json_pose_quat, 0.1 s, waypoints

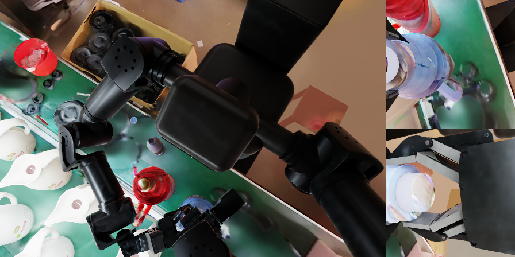R 260 95 327, -76 58 -29, 61 79 0, 59. L 259 95 359, -1 -1 -100, 31 95 -2, 65. Camera 192 37 1076, -22 -15 -96, -56 83 0
{"right": {"position": [0.260, 0.095, 0.327], "rotation": [0.566, -0.257, -0.759, -0.192], "gripper": 0.059}, "left": {"position": [0.259, 0.095, 0.359], "rotation": [0.006, -0.159, -0.987, 0.008], "gripper": 0.065}}

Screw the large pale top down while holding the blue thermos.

{"right": {"position": [0.258, 0.096, 0.326], "rotation": [0.565, -0.255, -0.762, -0.188], "gripper": 0.018}, "left": {"position": [0.258, 0.097, 0.357], "rotation": [0.007, -0.160, -0.987, 0.009], "gripper": 0.079}}
